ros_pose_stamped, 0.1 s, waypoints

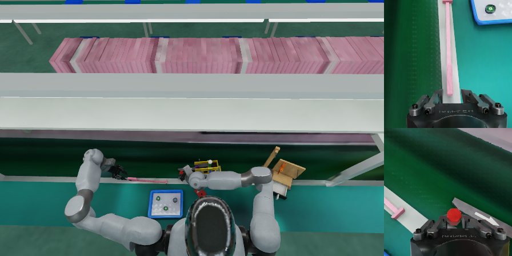R 460 145 42, 48 37 -80, 61 -79 0, 25. L 414 523 69, -2 -41 -91, -100 5 0, 33. Camera -81 37 1383, 57 3 -82, 2 -100 -2
right_pose: {position: {x: 0.4605, y: 0.1446, z: 0.0422}, orientation: {x: -0.899, y: -0.304, z: -0.299, w: 0.103}}
right_gripper: {position: 0.0251}
left_pose: {position: {x: 0.4142, y: 0.5226, z: 0.0688}, orientation: {x: 0.676, y: -0.707, z: 0.143, w: 0.151}}
left_gripper: {position: 0.0332}

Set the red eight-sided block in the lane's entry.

right_pose: {position: {x: 0.4632, y: 0.1450, z: 0.0435}, orientation: {x: -0.899, y: -0.300, z: -0.301, w: 0.105}}
right_gripper: {position: 0.0180}
left_pose: {position: {x: 0.4145, y: 0.5232, z: 0.0688}, orientation: {x: 0.675, y: -0.708, z: 0.143, w: 0.152}}
left_gripper: {position: 0.0342}
